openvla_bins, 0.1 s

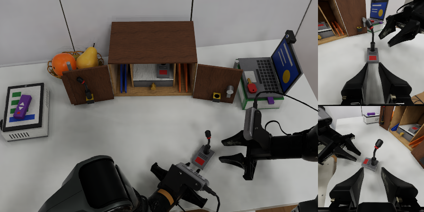R 180 122 894, -82 14 56, 24 -80 55, 45. L 89 174 893, 57 -37 74, 79 51 -35, 26. Camera 869, 0 -56 -83

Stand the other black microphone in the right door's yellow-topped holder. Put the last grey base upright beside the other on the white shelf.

128 129 128 126 127 127 113 128 128 128 128 128 128 65
